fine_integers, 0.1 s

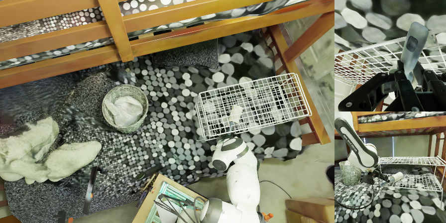R 50 -523 218, -6 -70 -71, 97 12 -20, 22. Camera 277 -159 1506, 12 -22 -97, -88 -48 0
5006,-52298,21816,16189,19932,-8699,2159

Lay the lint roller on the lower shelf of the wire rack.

4894,-52554,22295,15896,20040,-8760,0
